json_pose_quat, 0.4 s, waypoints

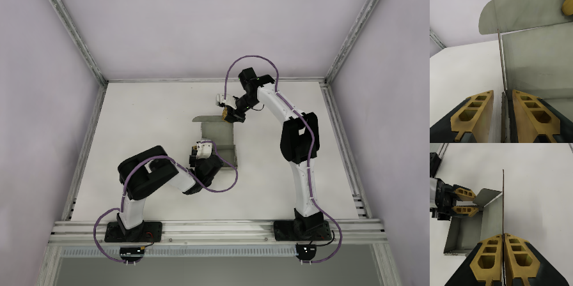R 420 -31 135, -8 66 -75, 100 3 -8, 1. L 326 68 58, 94 10 -34, 5 -99 -16, 29. Camera -157 11 955, 49 0 -87, -1 -100 0
{"right": {"position": [0.420, -0.031, 0.135], "rotation": [0.279, -0.661, -0.660, -0.221], "gripper": 0.001}, "left": {"position": [0.326, 0.068, 0.058], "rotation": [0.077, -0.817, 0.026, -0.570], "gripper": 0.029}}

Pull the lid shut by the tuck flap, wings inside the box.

{"right": {"position": [0.416, -0.030, 0.136], "rotation": [0.288, -0.663, -0.656, -0.215], "gripper": 0.000}, "left": {"position": [0.291, 0.057, 0.093], "rotation": [0.042, -0.794, -0.024, -0.606], "gripper": 0.030}}
